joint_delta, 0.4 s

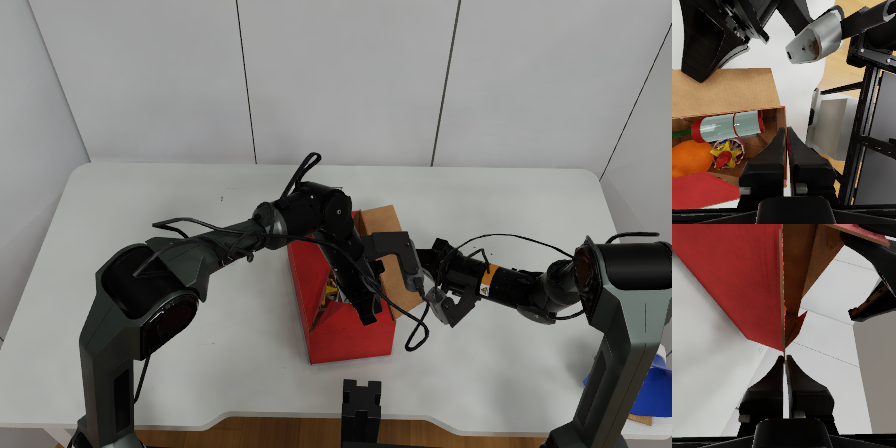R joints 2 108 -34 -61 -63 -87, 349 -110 142, 51 82 -27, -6 35 94, 3. L joints -44 111 -86 -22 62 42, 239 -42 169, -12 -35 -93, -97 -14 18, 2. Camera -235 9 980, 62 1 -79, 2 -100 0

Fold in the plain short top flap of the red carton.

R500500500500499504497 L498508497503509529532
